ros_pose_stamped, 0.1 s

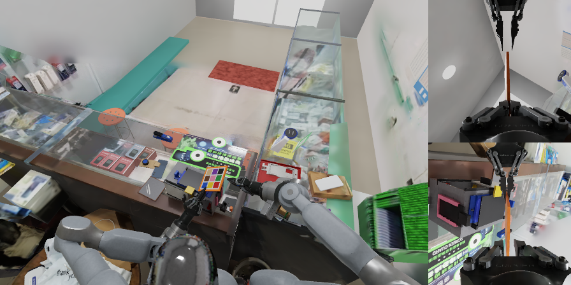R 408 -153 342, 59 62 -51, 10 58 81, 18. L 418 -50 270, 72 -60 35, -9 -58 -81, 5. Camera -105 -49 1154, 67 -5 -74, -6 -100 1
right_pose: {position: {x: 0.4082, y: -0.1529, z: 0.3415}, orientation: {x: 0.185, y: 0.850, z: 0.420, w: 0.257}}
right_gripper: {position: 0.0176}
left_pose: {position: {x: 0.4183, y: -0.0497, z: 0.2701}, orientation: {x: -0.368, y: 0.438, z: -0.808, w: 0.142}}
left_gripper: {position: 0.0047}

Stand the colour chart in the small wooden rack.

right_pose: {position: {x: 0.4137, y: -0.1481, z: 0.3394}, orientation: {x: 0.186, y: 0.849, z: 0.421, w: 0.260}}
right_gripper: {position: 0.0180}
left_gripper: {position: 0.0000}
